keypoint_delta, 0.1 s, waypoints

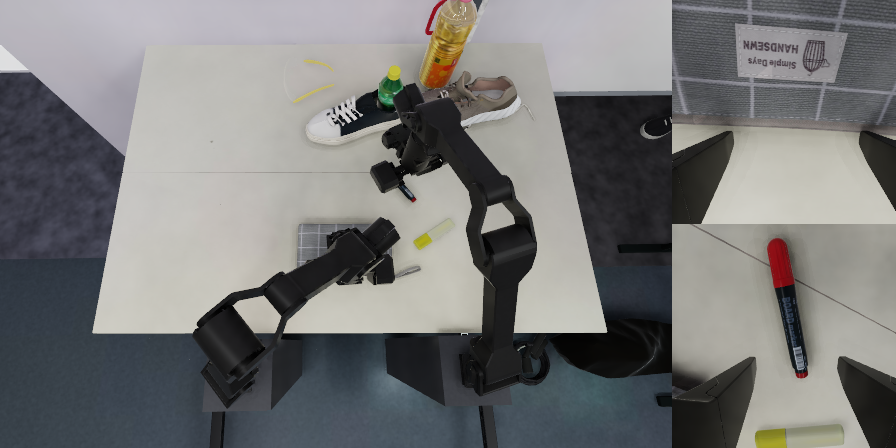R 177 792 367, 0 100 0, 89 0 45, 54. L 38 848 141, 2 100 1, 100 -2 7, 86. Camera 866, 1 95 30, 100 -1 0

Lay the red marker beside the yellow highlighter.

R491500513508501489495500509 L500500500500499499500500499
